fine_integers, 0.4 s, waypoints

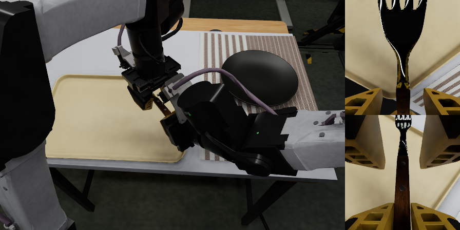R 269 119 94, 60 55 -58, 68 -74 0, 15. L 311 157 104, -7 -5 -100, 67 -74 -1, 39. Camera -30 90 546, 56 5 -83, 6 -100 -2
26862,11896,9438,-23543,-9157,-12229,1459,31081,15740,10431,29085,11211,-1252,3886

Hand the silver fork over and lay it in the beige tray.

26844,11912,9434,-23540,-9128,-12237,0,30998,15846,9960,29178,11253,-1341,0
